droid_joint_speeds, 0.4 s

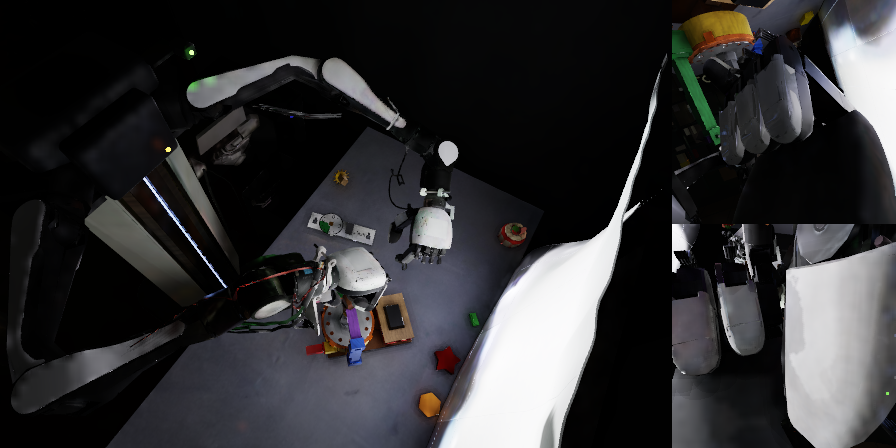R joints 11 -79 64 0 -32 -76, 444 50 246, 2 1 -100, -57 -82 -2, 35, tips 8 101 79, 9 40 84, 20 74 15, 38 74 5, 55 71 -2. L joints 28 -65 114 79 -70 -35, 458 236 147, -55 -52 -66, 69 -72 0, 31, tips 22 -99 76, 22 -42 77, 18 -72 14, 37 -71 3, 52 -70 -7. Camera 555 -161 951, -28 41 -87, 83 56 0

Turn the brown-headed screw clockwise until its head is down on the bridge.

[0.00, -0.03, 0.30, 1.21, -0.22, -1.42, 0.63, 0.000, 0.000, 0.000, 0.000, 0.000, 0.000, 0.000, 0.000, 0.000, 0.000, 0.000, 0.000, 0.000, 0.000, 0.000, 0.00, 0.00, 0.00, 0.00, 0.00, 0.00, 0.63, 0.000, 0.000, 0.000, 0.000, 0.000, 0.000, 0.000, 0.000, 0.000, 0.000, 0.000, 0.000, 0.000, 0.000, 0.000]
